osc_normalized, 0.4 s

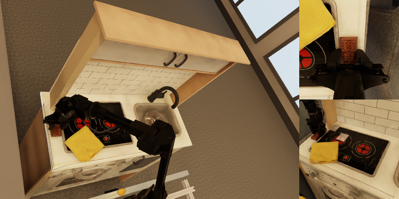R 334 200 18, 1 0 -100, 4 100 0, 31. Camera 1 500 790, 37 -65 -67, -32 -76 56

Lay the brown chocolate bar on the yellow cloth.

[-0.014, -0.006, 0.116, -0.003, 0.006, 0.002, 1.00]
